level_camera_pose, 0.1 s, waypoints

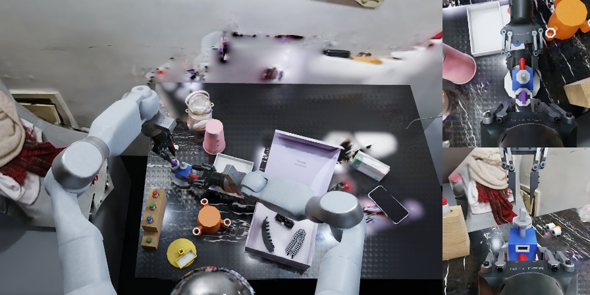R -113 1303 620, -82 42 37, 41 -1 91, 48. L -162 1230 645, 23 97 -10, -43 1 -90, 27. Camera 1344, 1 87 49, 100 -1 0
R472826405418542537541499591048 L460808411523597490457501410027

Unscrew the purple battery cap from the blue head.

R472826405418543538542500591005 L460811411523597489457500410028
